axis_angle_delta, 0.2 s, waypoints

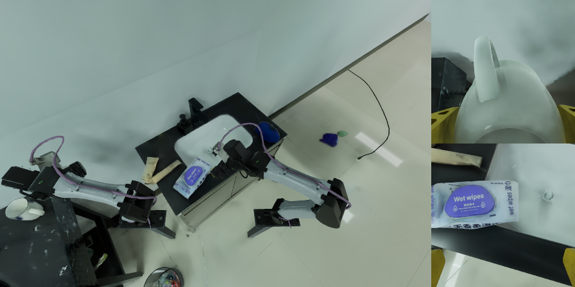R 207 -49 190, 41 52 -75, 79 -62 0, 94. L 117 548 277, 55 43 -72, 59 -81 -3, 76. Camera -166 -16 943, 53 -1 -85, -1 -100 1

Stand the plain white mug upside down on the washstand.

right position: -0.6 -1.0 -1.0; rotation: -0.78 0.63 -0.01 4.2
left position: -6.3 2.7 -0.5; rotation: -0.34 0.11 0.93 23.5; gripper: 5.7
